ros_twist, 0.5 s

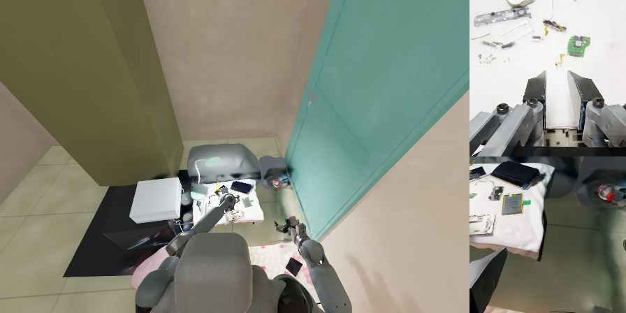R 418 -340 211, 79 20 -58, 25 -97 1, 101. L 617 12 47, 43 9 -90, 24 -97 2, 19. Camera -64 -38 1297, 68 -2 -73, -2 -100 0

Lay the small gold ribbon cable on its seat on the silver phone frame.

right_twist: {linear: {x: 0.000, y: 0.000, z: 0.000}, angular: {x: 0.00, y: 0.00, z: 0.00}}
right_gripper: {position: 0.101}
left_twist: {linear: {x: 0.012, y: -0.008, z: -0.027}, angular: {x: -0.01, y: 0.04, z: 0.02}}
left_gripper: {position: 0.018}
